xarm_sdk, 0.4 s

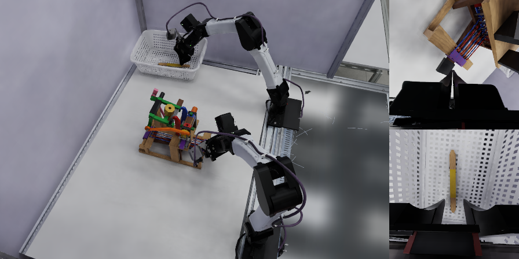R 521 -473 47, 62 11 -77, 16 -99 -1, 45. L 233 19 89, 54 -17 -82, 61 -59 53, 0. Camera 126 621 1074, 16 -55 -82, -96 -28 -1
right.set_servo_cartesian([520.6, -473.4, 46.8, -179.6, -39.3, 9.0])
right.set_gripper_position(450)
left.set_servo_cartesian([233.1, 19.3, 88.7, 147.5, -12.4, 53.7])
left.set_gripper_position(0)

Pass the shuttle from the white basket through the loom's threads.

right.set_servo_cartesian([523.5, -472.2, 50.4, -179.9, -39.7, 9.3])
right.set_gripper_position(441)
left.set_servo_cartesian([233.1, 19.3, 88.8, 147.5, -12.5, 53.7])
